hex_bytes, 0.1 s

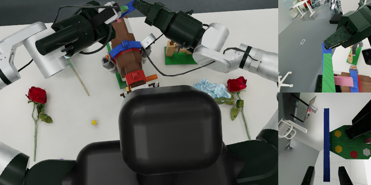R 1 746 435, -86 -8 51, -22 -83 -51, 40. L -78 737 387, 61 50 61, 51 35 -79, 10. Camera 1192, 0 98 22, 100 0 0

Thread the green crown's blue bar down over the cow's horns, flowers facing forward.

7FE7F77C38008008008A3800800800800800800FFF
